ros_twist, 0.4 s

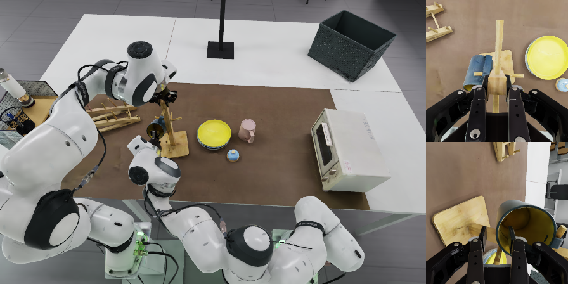R 402 270 152, 81 7 -58, 58 -3 81, 37. L 468 224 325, 30 2 -95, 7 -100 0, 26. Camera -183 -1 1040, 55 1 -84, 4 -100 2

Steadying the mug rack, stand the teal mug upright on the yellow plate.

right_twist: {linear: {x: -0.001, y: 0.000, z: 0.001}, angular: {x: -0.01, y: 0.00, z: 0.00}}
right_gripper: {position: 0.034}
left_twist: {linear: {x: 0.000, y: 0.000, z: 0.000}, angular: {x: 0.00, y: 0.00, z: 0.00}}
left_gripper: {position: 0.000}
